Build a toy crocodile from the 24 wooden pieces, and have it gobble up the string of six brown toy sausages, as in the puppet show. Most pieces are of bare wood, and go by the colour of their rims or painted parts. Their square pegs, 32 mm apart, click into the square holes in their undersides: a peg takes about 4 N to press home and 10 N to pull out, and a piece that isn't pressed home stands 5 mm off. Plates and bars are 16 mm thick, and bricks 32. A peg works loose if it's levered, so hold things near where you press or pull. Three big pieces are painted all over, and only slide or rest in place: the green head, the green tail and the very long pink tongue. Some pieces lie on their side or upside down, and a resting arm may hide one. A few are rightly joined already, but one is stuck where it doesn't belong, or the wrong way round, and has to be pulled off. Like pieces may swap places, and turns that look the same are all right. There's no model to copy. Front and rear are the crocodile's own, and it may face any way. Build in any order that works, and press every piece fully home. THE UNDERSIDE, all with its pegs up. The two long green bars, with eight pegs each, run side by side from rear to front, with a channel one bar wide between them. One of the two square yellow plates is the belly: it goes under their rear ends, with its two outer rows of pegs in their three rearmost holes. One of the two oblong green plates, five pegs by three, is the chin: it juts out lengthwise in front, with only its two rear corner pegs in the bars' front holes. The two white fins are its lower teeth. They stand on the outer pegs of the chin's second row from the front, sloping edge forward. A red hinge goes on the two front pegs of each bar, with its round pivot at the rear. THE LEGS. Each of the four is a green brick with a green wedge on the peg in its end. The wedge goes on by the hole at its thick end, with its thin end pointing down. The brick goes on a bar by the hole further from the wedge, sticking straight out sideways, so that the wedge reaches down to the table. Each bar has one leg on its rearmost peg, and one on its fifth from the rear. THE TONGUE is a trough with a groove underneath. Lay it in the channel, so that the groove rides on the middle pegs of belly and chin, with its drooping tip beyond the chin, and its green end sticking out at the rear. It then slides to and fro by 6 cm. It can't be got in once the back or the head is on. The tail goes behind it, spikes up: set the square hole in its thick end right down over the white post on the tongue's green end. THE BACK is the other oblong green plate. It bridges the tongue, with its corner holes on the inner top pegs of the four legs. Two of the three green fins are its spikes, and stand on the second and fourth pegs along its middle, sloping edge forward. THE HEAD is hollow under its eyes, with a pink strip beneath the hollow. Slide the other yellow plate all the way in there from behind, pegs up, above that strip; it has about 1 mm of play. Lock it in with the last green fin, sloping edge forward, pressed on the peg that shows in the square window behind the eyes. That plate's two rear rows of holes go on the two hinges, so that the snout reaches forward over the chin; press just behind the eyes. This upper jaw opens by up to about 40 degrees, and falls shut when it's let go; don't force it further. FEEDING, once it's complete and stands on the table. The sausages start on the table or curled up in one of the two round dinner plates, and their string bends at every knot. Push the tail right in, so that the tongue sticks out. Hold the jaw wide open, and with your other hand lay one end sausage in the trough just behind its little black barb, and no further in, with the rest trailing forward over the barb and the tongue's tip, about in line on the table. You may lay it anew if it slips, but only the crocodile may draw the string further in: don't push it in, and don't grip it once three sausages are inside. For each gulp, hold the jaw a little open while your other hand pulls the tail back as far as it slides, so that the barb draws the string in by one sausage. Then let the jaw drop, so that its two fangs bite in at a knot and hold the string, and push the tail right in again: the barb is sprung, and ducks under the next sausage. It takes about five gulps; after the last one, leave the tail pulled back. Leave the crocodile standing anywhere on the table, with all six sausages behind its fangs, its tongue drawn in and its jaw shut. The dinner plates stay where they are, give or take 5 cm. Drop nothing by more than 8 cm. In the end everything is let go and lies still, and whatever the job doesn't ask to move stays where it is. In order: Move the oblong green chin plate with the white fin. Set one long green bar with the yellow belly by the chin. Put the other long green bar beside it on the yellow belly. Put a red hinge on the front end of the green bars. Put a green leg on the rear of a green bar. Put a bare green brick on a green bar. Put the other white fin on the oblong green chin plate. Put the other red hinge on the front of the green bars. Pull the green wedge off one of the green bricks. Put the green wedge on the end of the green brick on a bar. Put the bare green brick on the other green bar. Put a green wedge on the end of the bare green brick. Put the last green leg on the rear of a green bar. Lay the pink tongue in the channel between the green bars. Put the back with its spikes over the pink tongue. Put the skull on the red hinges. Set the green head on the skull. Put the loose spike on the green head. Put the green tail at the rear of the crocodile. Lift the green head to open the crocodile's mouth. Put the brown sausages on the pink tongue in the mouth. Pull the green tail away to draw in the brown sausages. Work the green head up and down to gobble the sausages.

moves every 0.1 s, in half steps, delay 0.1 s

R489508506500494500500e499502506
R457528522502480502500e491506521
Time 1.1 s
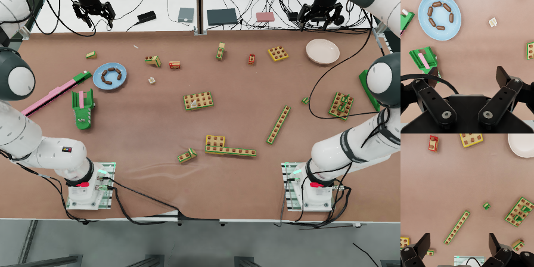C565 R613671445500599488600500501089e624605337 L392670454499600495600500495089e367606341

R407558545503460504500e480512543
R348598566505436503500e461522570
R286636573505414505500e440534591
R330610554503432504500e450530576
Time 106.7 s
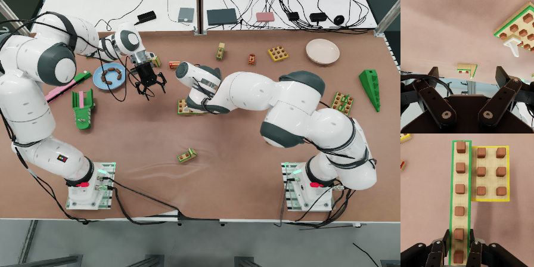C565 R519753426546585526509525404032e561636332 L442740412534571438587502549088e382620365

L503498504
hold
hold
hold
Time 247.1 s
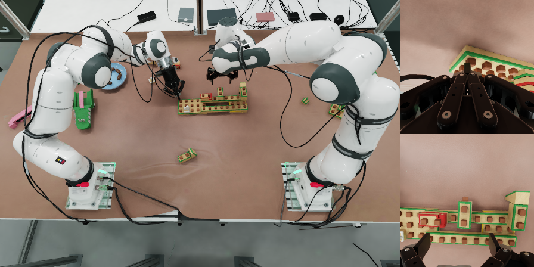C565 R523737431499600499600501505088e594617351 L466764425531573439589501546000e396645382

R504492497 L504542497500494502500
R502494498 L504542497500494502500
R504496499 L504542497500494502500
R504498499 L504542497500494502500
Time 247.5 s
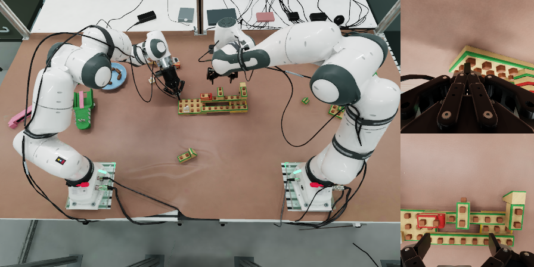C565 R523736431500600500600500505088e594616351 L466764425531573439589501546000e396645382

L504542497500494502500
L504542497500494502500
L504542497500494502500
L504542497500494502500
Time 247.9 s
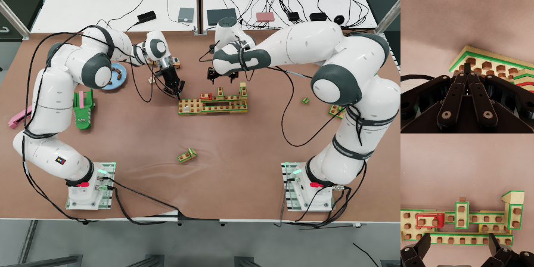C565 R524736430500600500600500505088e595616350 L466764425531573439589501546000e396645382

R497502496500500500460 L504542497500494502500
R497502490500500500460 L504542497500494502500
R498512488500500500460 L504542497500494502500
R498520486500500500460 L504542497500494502500
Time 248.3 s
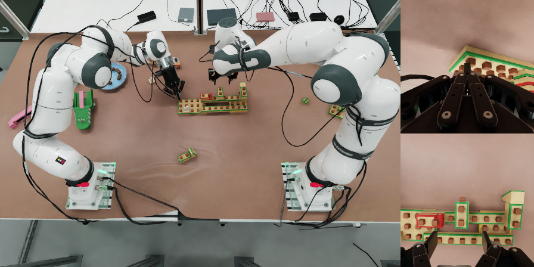C565 R524737430500600500600500505055e594616350 L466764425531573439589501546000e396645382

R499530490500500500460 L504542497500494502500
R497536492498500500460 L504542497500494502500
R495542497498500500470 L504542497500494502500
R492546499498500500485 L504542497500494502500
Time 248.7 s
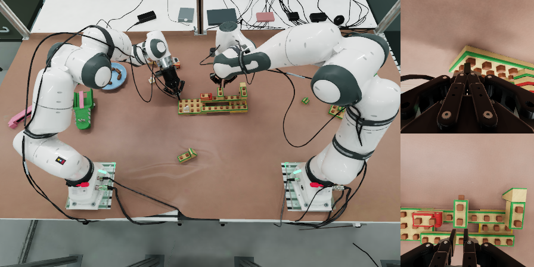C565 R525740428500600500600500505005e594616350 L466764425531573439589501546000e396645382

R490552503498500500495 L504542497500494502500
R488556504 L504542497500494502500
R486558504 L504542497500494502500
R486558504 L504542497500494502500
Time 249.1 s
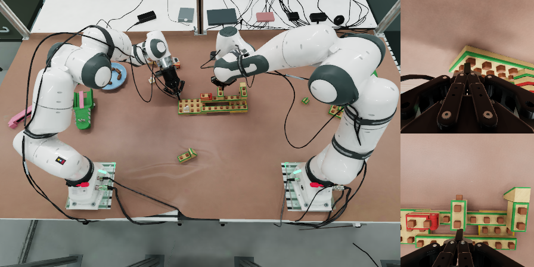C565 R525746428500600501600500505000e593618352 L466764425531573439589501546000e396645382

R484550504 L504542497500494502500
R484542504 L504542497500494502500
R484534502 L504542497500494502500
R486530502 L504542497500494502500
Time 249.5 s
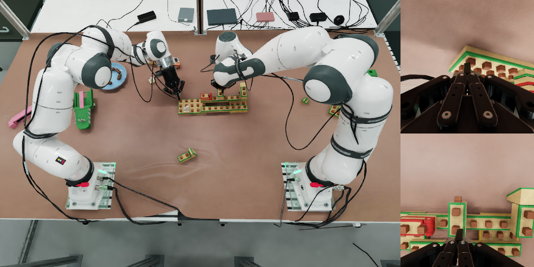C565 R525751428501600501600499505000e591619353 L466764425531573439589501546000e396645382

R488528500 L504542497500494502500
R489530495 L504542497500494502500
R491530491496500501500 L504542497500494502500
R490532489 L504542497500494502500
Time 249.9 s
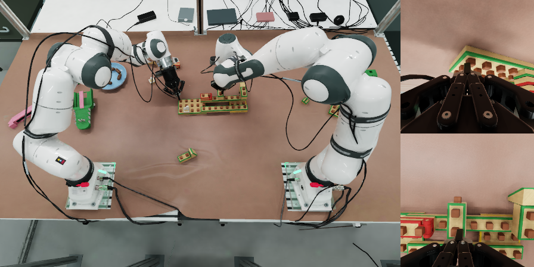C565 R525752428501600501600499505000e590620354 L466764425531573439589501546000e396645382

R492534487496500499500 L504542497500494502500
R494538483494500499500 L504542497500494502500
R495544480493500497500 L504542497500494502500
R497548476493500497500 L504542497500494502500
R498552474493500497500 L504542497500494502500
R500556472493500495500 L504542497500494502500
R499558478493500497500 L504542497500494502500
R496556488493502497500 L504542497500494502500
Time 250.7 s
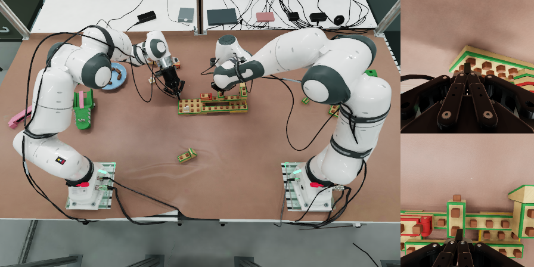C565 R526754427501600500600499505000e590620353 L466764425531573439589501546000e396645382

R494552501493502497500 L504542497500494502500
R495552509493502497500 L504542497500494502500
R490552501493502497500 L504542497500494502500
R485552492493502497500 L504542497500494502500
R495552491493502497500 L504542497500494502500
R505552491493502497500 L504542497500494502500
R499532496 L504542497500494502500
R494514501496502501500 L504542497500494502500
R488496504 L504542497500494502500
R483476508498502502500 L504542497500494502500
R481446511 L504542497500494502500
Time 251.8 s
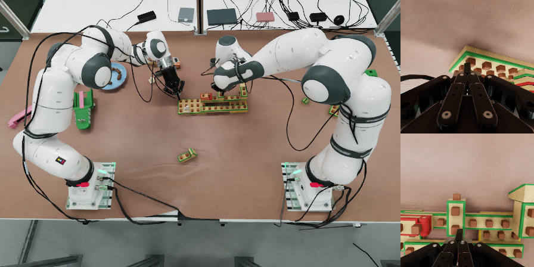C565 R525753427501600501600499505000e591619353 L466764425531573439589501546000e396645382

R483416510 L504542497500494502500
R488390516496500501540 L504542497500494502500
R493372521496500501540 L504542497500494502500
R499404518496500499540 L504542497500494502500
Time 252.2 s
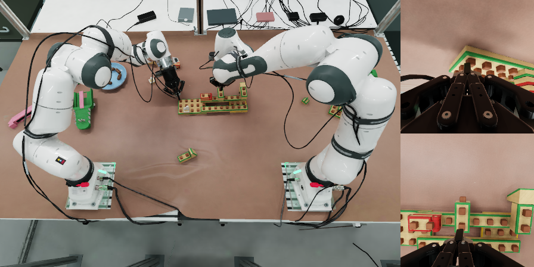C565 R523740429499600501600501505014e593617351 L466764425531573439589501546000e396645382

R502444514496500499540 L504542497500494502500
R503484508495500497540 L504542497500494502500
R503506504495498497540 L504542497500494502500
R503510504495498497537 L504542497500494502500
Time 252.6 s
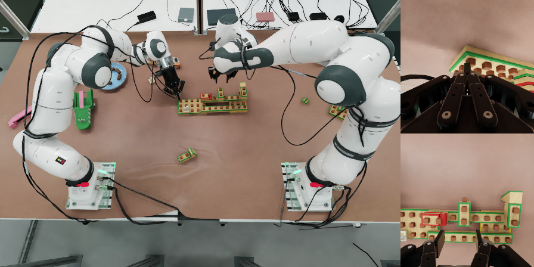C565 R523732431499600502600501504064e596615349 L466764425531573439589501546000e396645382

R501510504495498497524 L504542497500494502500
R499508506497498496512 L504542497500494502500
R497506508 L504542497500494502500
R495504509 L504542497500494502500
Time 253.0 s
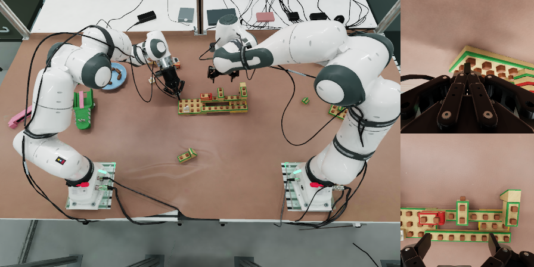C565 R524733430500600500600500505088e595615349 L466764425531573439589501546000e396645382

R495502505 L504542497500494502500
R496500503 L504542497500494502500
R496498499 L504542497500494502500
R498496498 L504542497500494502500
